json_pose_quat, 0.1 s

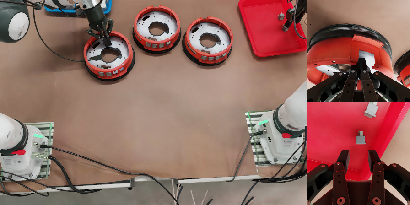R 468 -681 76, -11 -5 -99, 38 -92 1, 38. L 435 181 48, -44 -23 -87, 49 -87 -2, 0. Camera -249 8 1085, 34 -2 -94, -7 -100 0
{"right": {"position": [0.468, -0.681, 0.076], "rotation": [0.014, 0.979, 0.196, -0.058], "gripper": 0.038}, "left": {"position": [0.435, 0.181, 0.048], "rotation": [0.055, 0.933, 0.249, -0.253], "gripper": 0.000}}

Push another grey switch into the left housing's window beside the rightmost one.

{"right": {"position": [0.467, -0.685, 0.075], "rotation": [0.012, 0.979, 0.196, -0.062]}, "left": {"position": [0.428, 0.185, 0.019], "rotation": [0.060, 0.934, 0.250, -0.248]}}
